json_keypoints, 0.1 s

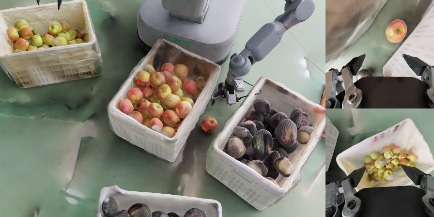R 235 -625 404, 39 -4 -92, 11 -99 9, 101. L 293 331 110, 17 -6 -98, 46 -88 13, 101. Camera 1193 262 1496, -48 -13 -86, -33 94 4
{"right": {"points": [188.1, -620.0, 515.0, 227.8, -564.7, 399.2, 241.4, -684.3, 409.8]}, "left": {"points": [272.2, 337.4, 227.7, 320.8, 277.3, 117.6, 264.8, 383.9, 101.7]}}

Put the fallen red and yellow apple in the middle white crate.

{"right": {"points": [188.3, -619.9, 515.1, 227.9, -564.5, 399.2, 241.6, -684.5, 409.9]}, "left": {"points": [302.3, 326.9, 229.5, 355.2, 269.2, 120.1, 293.0, 372.0, 103.1]}}
